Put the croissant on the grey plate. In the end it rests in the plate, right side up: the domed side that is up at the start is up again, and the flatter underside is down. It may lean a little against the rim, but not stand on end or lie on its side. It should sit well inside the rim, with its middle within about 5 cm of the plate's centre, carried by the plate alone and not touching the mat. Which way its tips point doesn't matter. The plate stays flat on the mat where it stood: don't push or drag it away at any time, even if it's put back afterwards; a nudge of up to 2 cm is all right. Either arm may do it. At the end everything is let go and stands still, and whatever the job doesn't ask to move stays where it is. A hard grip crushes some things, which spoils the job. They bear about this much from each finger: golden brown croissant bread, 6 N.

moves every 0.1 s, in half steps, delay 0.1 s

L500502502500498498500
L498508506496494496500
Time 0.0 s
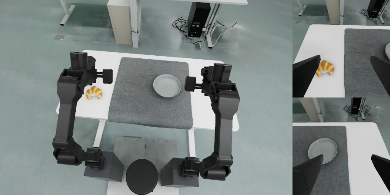C559 R569644361509564576600498491085 L442643375507564576600499492086

L493516510492488492500
L489526515489482487500
L487534519487476483500
L483540525483470481500
L481546525481464479500
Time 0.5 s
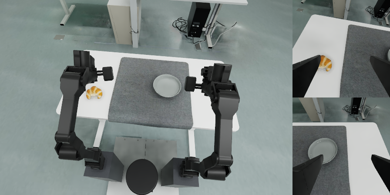C559 R569644361509564576600498491085 L439649379503570571599489507086

L479552525481458477500
L477558525479454477500
L475562525479452479500
L473564524481450479500
L471566522481446481500
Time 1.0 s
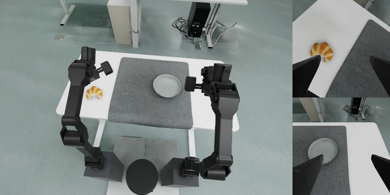C559 R569644361509564576600498491085 L434664384491583555585478547086

L471564518481444483500
L473564516483444487500
L473564514485446489500
L473562510487448491500
L474558506488450493500
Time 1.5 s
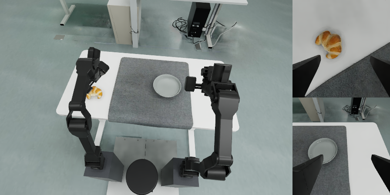C559 R569644361509564576600498491085 L426683387478592532546481586086

L476552505490452497500
L478548503490456499500
L480544501492462500500
L484534501494468500500
L486526503496472502500
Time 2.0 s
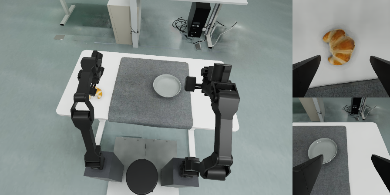C559 R569644361509564576600498491085 L421694387470594516515488598086

L490520501498480502500
L494512500500488502500
L498504500
hold
hold
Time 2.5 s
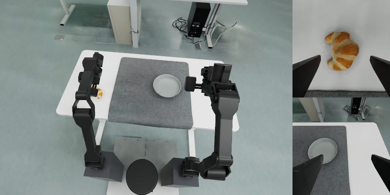C559 R569644361509564576600498491085 L419697387467594510503490599086

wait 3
L496510502
L494518502
L492524504
L492522502
L496512502
